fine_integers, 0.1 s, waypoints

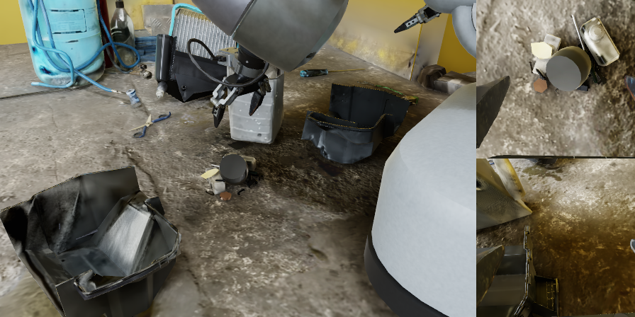R 263 -433 281, 79 13 -60, 15 -99 -2, 101. L 380 112 169, 37 -6 -93, -17 -99 0, 93. Camera -142 735 527, 55 -68 -48, -77 -64 0
26347,-43285,28127,-27366,-1931,-13552,10140,38042,11202,16871,30414,-2588,5856,9257

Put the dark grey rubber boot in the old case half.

26169,-44313,28339,-27371,-1942,-13550,10140,37838,11048,16773,30428,-2564,5806,9191
